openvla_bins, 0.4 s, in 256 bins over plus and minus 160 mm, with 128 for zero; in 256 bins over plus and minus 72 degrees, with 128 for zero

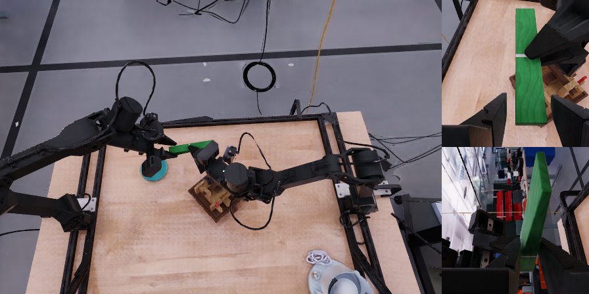R -83 10 830, -74 -56 36, 6 48 87, 12. L -139 7 826, 75 21 63, 17 85 -50, 36. Camera 996, -1 -44 -90

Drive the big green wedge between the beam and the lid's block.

128 128 128 128 128 128 0 129 128 128 128 127 128 32
